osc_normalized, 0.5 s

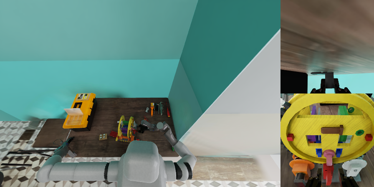R 363 39 133, 12 86 -49, 99 -14 0, 32. L 301 762 26, 61 36 -70, -59 80 -11, 16. Camera -48 -1 1192, 64 1 -77, 0 -100 -1

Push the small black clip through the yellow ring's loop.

[0.000, 0.000, 0.000, 0.000, 0.000, 0.000, 0.07, 0.029, -0.419, 0.314, -0.337, 0.144, 0.065, 1.00]
